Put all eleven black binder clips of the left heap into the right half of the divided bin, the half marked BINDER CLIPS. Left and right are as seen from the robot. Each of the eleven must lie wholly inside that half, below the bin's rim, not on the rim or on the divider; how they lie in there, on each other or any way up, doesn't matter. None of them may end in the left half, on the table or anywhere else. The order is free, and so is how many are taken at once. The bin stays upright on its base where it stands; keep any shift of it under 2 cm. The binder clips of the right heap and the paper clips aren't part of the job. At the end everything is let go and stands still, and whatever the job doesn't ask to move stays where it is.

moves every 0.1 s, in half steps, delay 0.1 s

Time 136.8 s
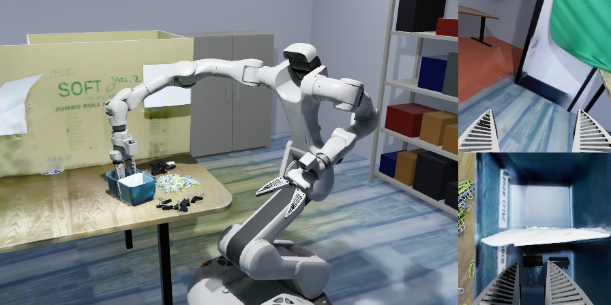C520 R392699682507599493429500430037e457591728 L535668570426537444433469567119e655623682 E500530

R496430502
R495400504
R500392497
R508400493
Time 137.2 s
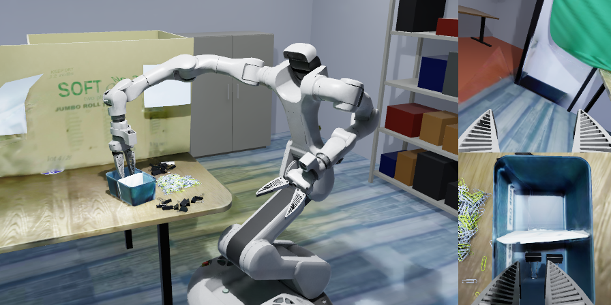C520 R392686681508599493429501430037e457584730 L535668570426537444433469567119e655623682 E500530

R539428474500488503500
R566452454500478503500
R592472433499466502500
R602484426500460503500e507446498
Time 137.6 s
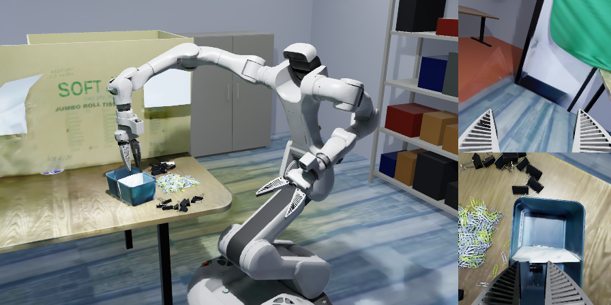C520 R403675674509599493436501423037e458574734 L535668570426537444433469567119e655623682 E500530

R609492424502452501508e505452484
R608488418500448503508
R603502425500448503508
R600512429500450503505
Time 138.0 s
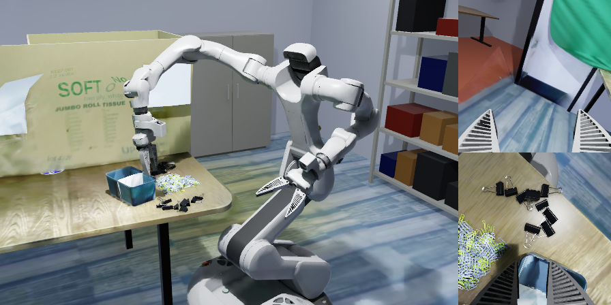C520 R425674658511599496464501407044e459566731 L535668570426537444433469567119e655623682 E500530

R588542438502454501505
R581572448502458501500
R565580466503468500500
R552570476501476498500
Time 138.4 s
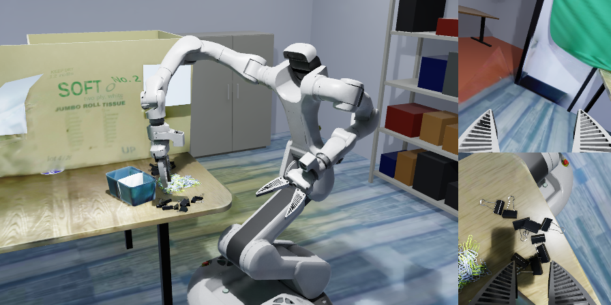C520 R442683646510599499492500400049e458566722 L535668570426537444433469567119e655623682 E500530

R531548485503484500500
R520530493502490501500
R505514496
R499506502
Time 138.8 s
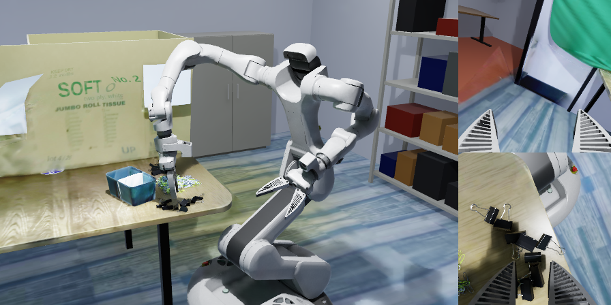C520 R448691642511599500501500400049e457570717 L535668570426537444433469567119e655623682 E500530

R495502504
R495502504
R495502504
R493502502
R496500502
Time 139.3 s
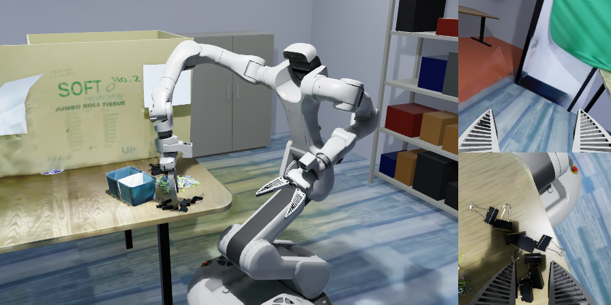C520 R448691642511599500501500400049e457570717 L535668570426537444433469567119e655623682 E500530

hold
hold
R499514502
R500528500
R503542502501498498500
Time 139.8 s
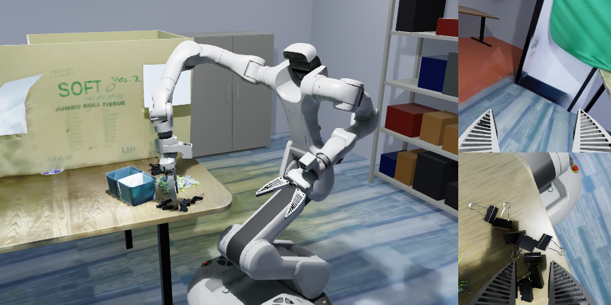C520 R448693642510599500502500400049e457570717 L535668570426537444433469567119e655623682 E500530

R502548504
R505542504
R506536502
R504524501
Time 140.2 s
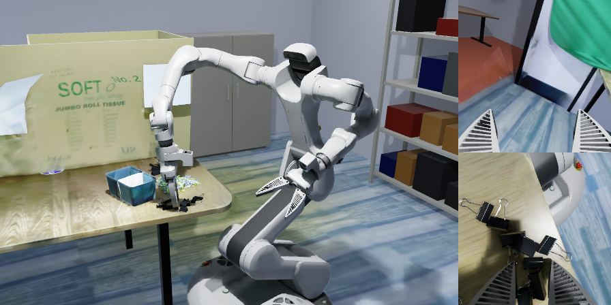C520 R449701642511599501503500400049e456574715 L535668570426537444433469567119e655623682 E500530

R502516501
R499508502500498500465
R497504500500498500465
R500500500500500500481
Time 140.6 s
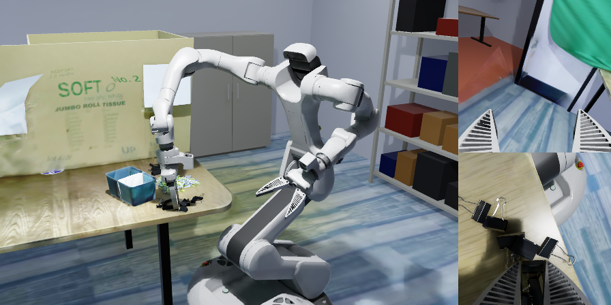C520 R449703642510599501503500400031e456576714 L535668570426537444433469567119e655623682 E500530

R502496501500500500485
R502496501500500500485
R500496500500500500485e499508504
R497490500e500502507
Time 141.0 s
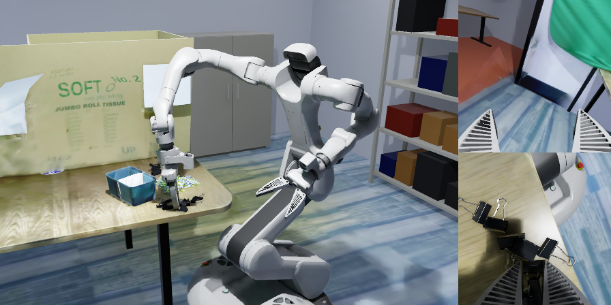C520 R449703642510599501503500400029e456576714 L535668570426537444433469567119e655623682 E500530

R500486503
R498468503
R496450502
R497432498
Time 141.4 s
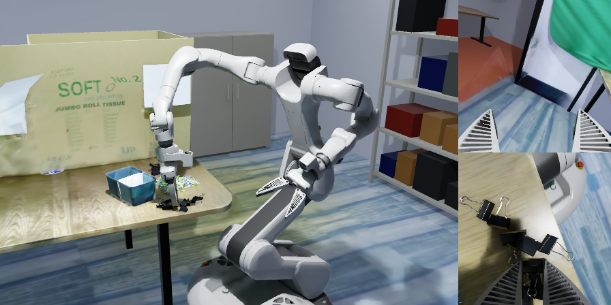C520 R448699643510600501503501400029e456575716 L535668570426537444433469567119e655623682 E500530

R498420496
R498432493
R499450494
R502474497
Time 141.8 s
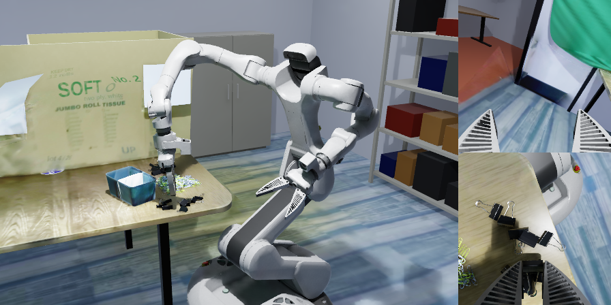C520 R446687643510600501503501400029e457569718 L535668570426537444433469567119e655623682 E500530

R505488496
R507494498
R507494498
R507494498
R507494498
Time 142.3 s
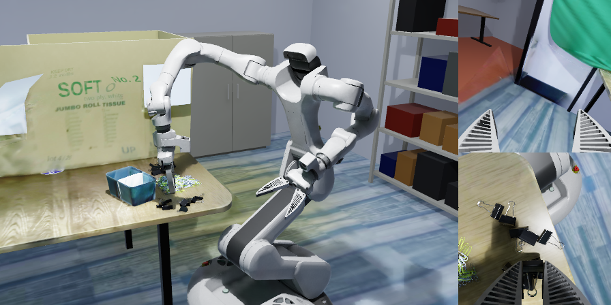C520 R446685643510600501503501400029e457568718 L535668570426537444433469567119e655623682 E500530

R504496498
hold
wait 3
R500484500
R500468500
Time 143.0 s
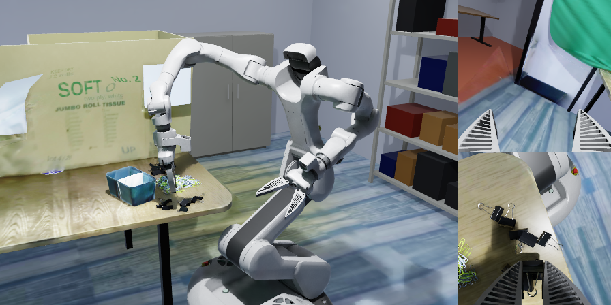C520 R447684643510599501503501400029e457568719 L535668570426537444433469567119e655623682 E500530

R496434502497506500490
R492406504494512501490
R465410517493522502490
R446426530493526502490
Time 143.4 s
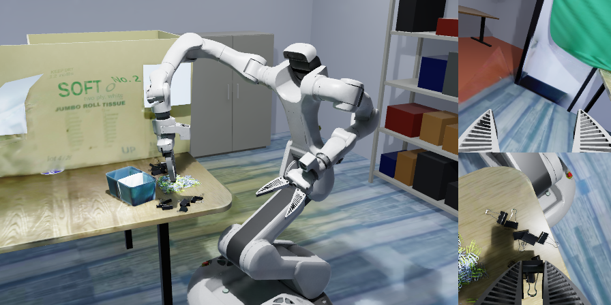C520 R446671644511599498498499400029e459563724 L535668570426537444433469567119e655623682 E500530

R420462555489536502490e516484572
R398484567486544502490e517500585
R382488572482550504490
R378494574482554504490
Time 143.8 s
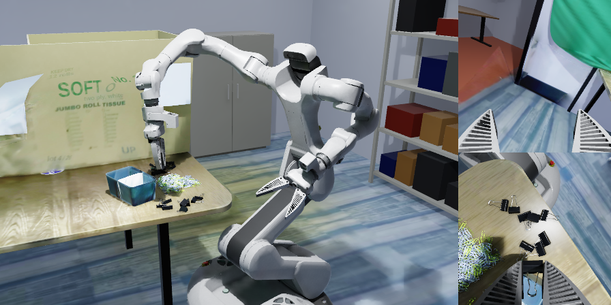C520 R431665655509599489473492404029e462561737 L535668570427537443433469567119e655623682 E500530

R373498580482554504490
R374498583484552505490
R380502581488546503490
R391504573490538503490
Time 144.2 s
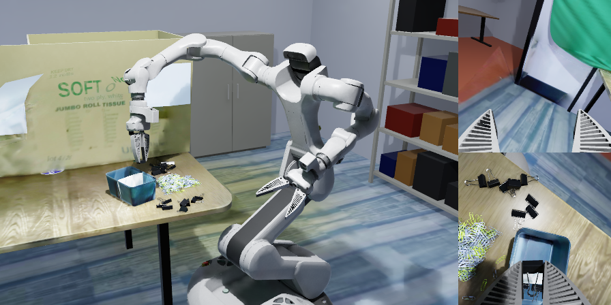C520 R408664670501597476442481421029e465568751 L535668570427537443433469567119e655623682 E500530

R417528551492526501490
R440548530494518501490
R469584502498510499490
R486610482
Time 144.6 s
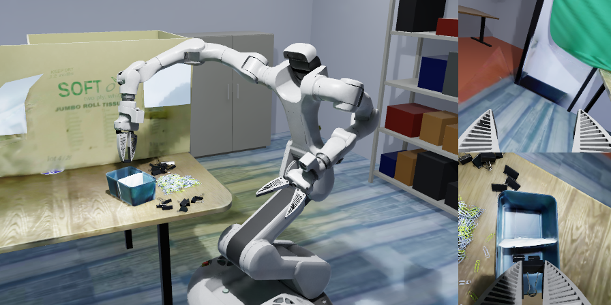C520 R392669678495595471430476433029e465573752 L535668570426537444433469567119e655623682 E500530

R499622474
R501622476
R501604481e484554468
R504588488e489552474
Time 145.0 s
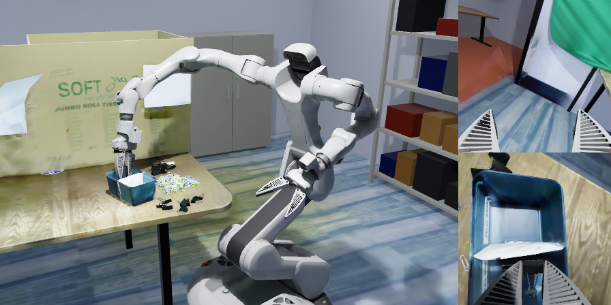C520 R390688671495595470429475434029e461580745 L535668570426537444433469567119e655623682 E500530

R502568504
R500548507
R498522503502500501514
R500512503502500501510
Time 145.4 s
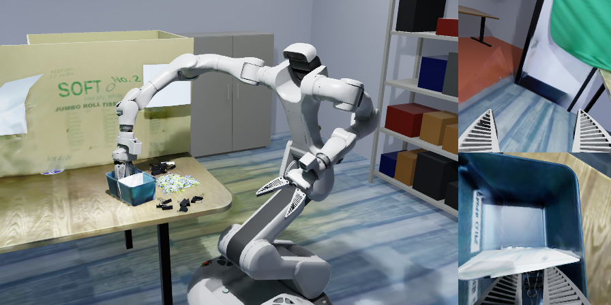C520 R391698670496596471429476434030e460587741 L535668570426537444433469567119e655623682 E500530

R498506503502500501508
R496506505
R496506505
R497506508
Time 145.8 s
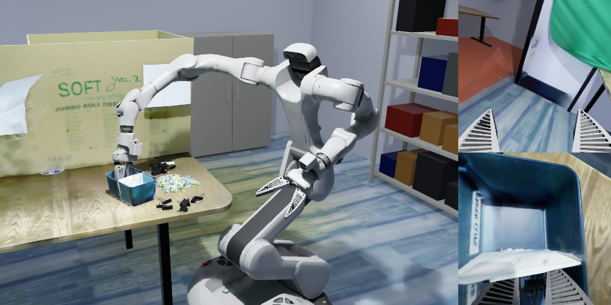C520 R391699669496595471429476433038e459587741 L535668570426537444433469567119e655623682 E500530

R498504506
R499504504
hold
hold
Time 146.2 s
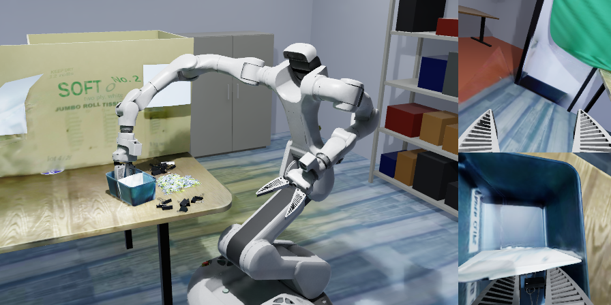C520 R391699670495596471429476434038e460586741 L535668570426537444433469567119e655623682 E500530

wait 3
R501486506
R501470508
R500430520
R499400529
R494386528
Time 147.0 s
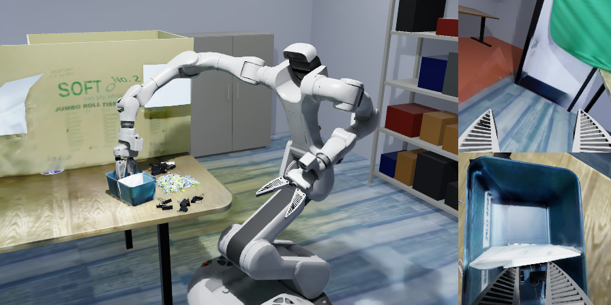C520 R392692673496596472429478433038e461583745 L535668570426537444433469567119e655623682 E500530

R495388526
R517410508499508502500e522480541
R536430485500514500500e523482537
R573458455502530494500
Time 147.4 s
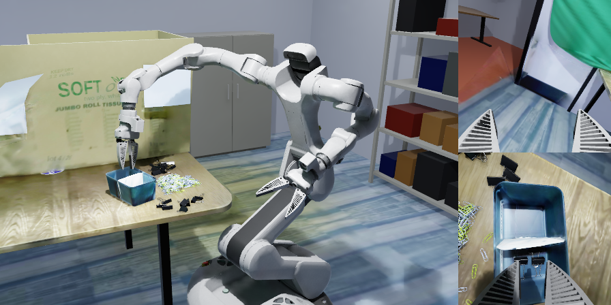C520 R394675677495596473427478435038e465577752 L535668570426537444433469567119e655623682 E500530

R598476435506544492500
R614486420507556490505
R617490420511562488505
R581496455510542493500
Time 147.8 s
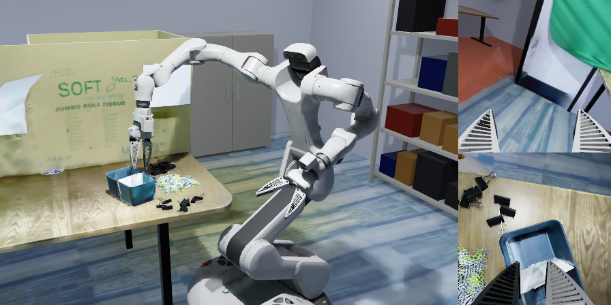C520 R412671664492597478409484461040e465572751 L535668570426537444433469567119e655623682 E500530

R591512465516544489505
R606508441512560487505e463514393
R623536442517568483506e460532369
R630566449520574480500e476516365
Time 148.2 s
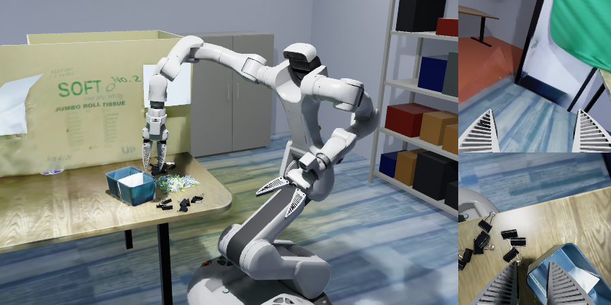C520 R427669652491598485401490493045e460569736 L535668570426537444433469567119e655623682 E500530

R634584440520574480505e486500368
R642590426519578481500e495496362
R630590425518572486500e500500373
R616586431518566489500e501508384
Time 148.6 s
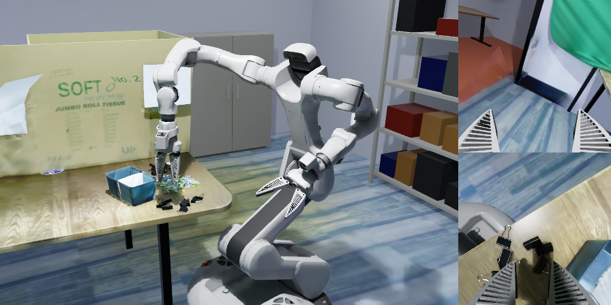C520 R443680645497600492402499520049e457571721 L535668570426537444433469567119e655623682 E500530

R586570451516552492500e503512408
R558552468512536497500e504512438
R521522481503512500500
R504504491
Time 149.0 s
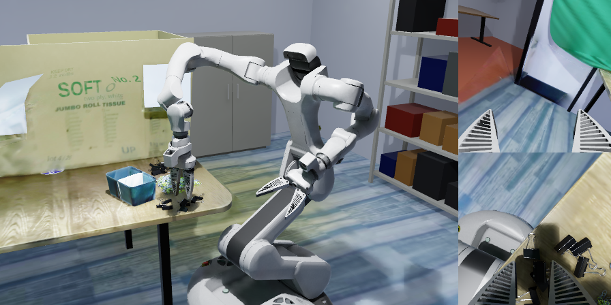C520 R456691638500600501411500545049e457572708 L535668570426537444433469567119e655623682 E500530

R502500494
R500498493
R500498493
R500498493
R500498493
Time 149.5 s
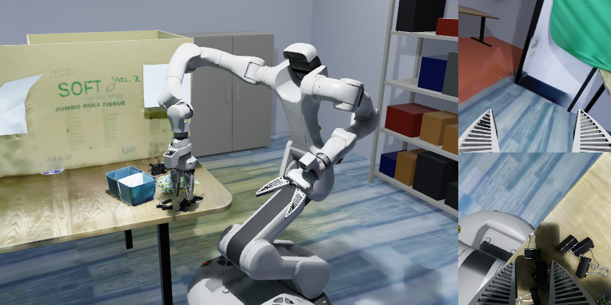C520 R456691638501600500411500546049e457573708 L535668570426537444433469567119e655623682 E500530

R501498496
hold
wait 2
R500514500
R498528499
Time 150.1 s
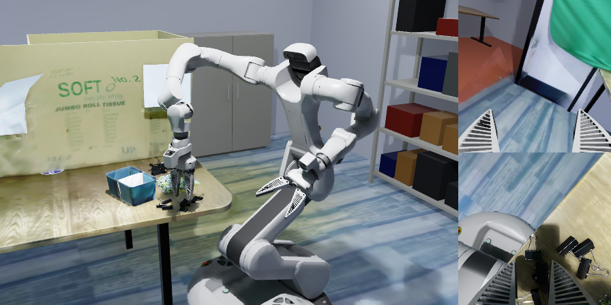C520 R456691637501600500411501546049e457573708 L535668570426537444433469567119e655623682 E500530

R499542502
R499548502
R500544503
R500536503
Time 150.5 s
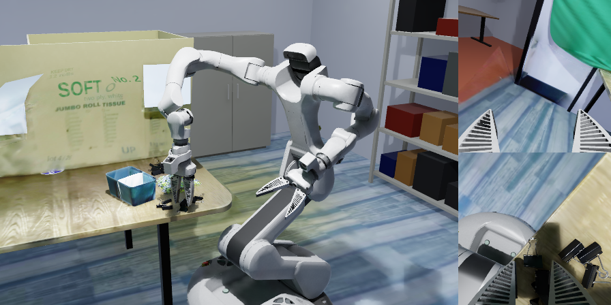C520 R456699637501600499411501546049e457577707 L535668570426537444433469567119e655623682 E500530

R499524502
R499516502
R499510502502500501464
R499504502502500501464
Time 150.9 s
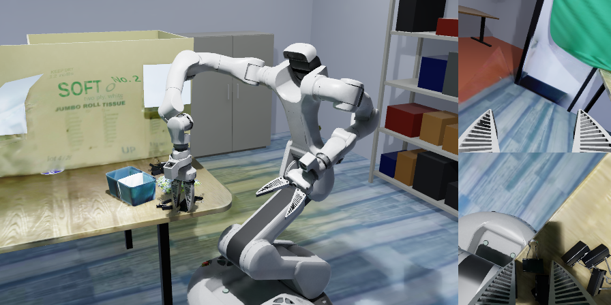C520 R456703637501600500411501546041e457580706 L535668570426537444433469567119e655623682 E500530

R499502502502500501480
R498502503500502500485
R499502504500502500485
R499502504500500500485
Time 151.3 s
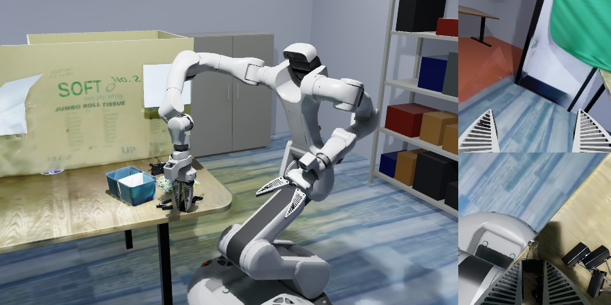C520 R456703636500600499411501546029e457580706 L535668570426537444433469567119e655623682 E500530

R502494504
R502488504
R502468504
R502450504
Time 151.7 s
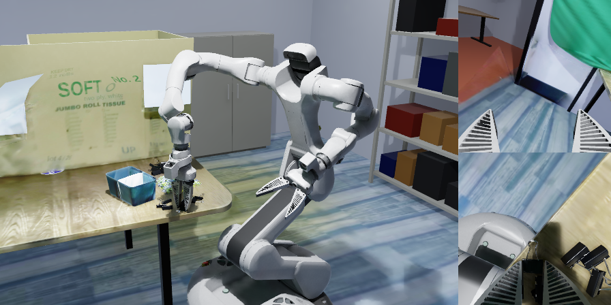C520 R456701637500600499411501546029e457579707 L535668570426537444433469567119e655623682 E500530

R499432502
R499422502e502468511
R497434500e501476508
R499454502
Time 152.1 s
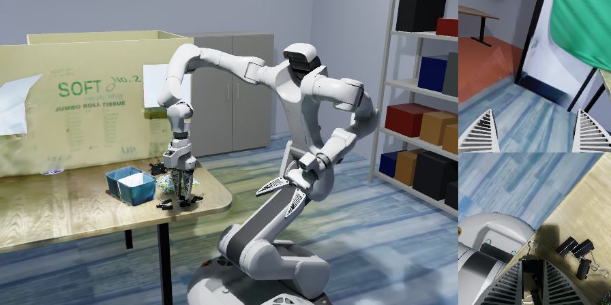C520 R456689637500600500411500546029e457573708 L535668570426537444433469567119e655623682 E500530

R500476503
R500488500
R502496501
R502496501
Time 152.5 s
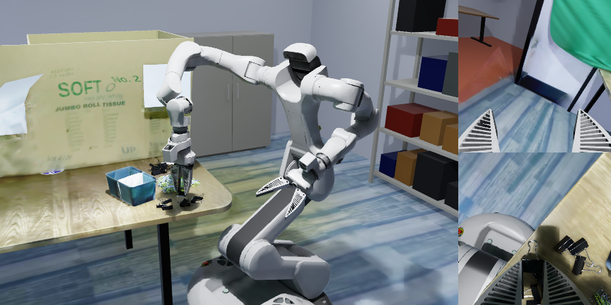C520 R456686637500600499411500546029e457571709 L535668570426537444433469567119e655623682 E500530

R502496501
R502496501
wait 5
R490490507502496501490
R479482515502494501490
R445460534499480504490
